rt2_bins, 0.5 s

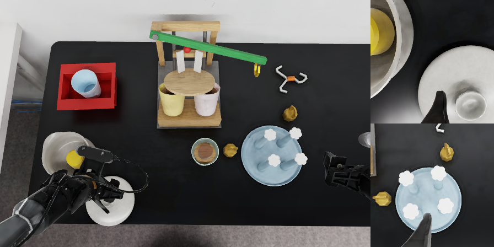R 227 -323 327, 54 -7 -84, -13 -99 0, 86. L 212 203 110, 13 -3 -99, -28 -96 0, 63. Camera 149 -6 859, 28 -1 -96, -2 -100 0

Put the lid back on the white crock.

0 128 128 128 128 128 128 38 117 127 122 130 138 127 98
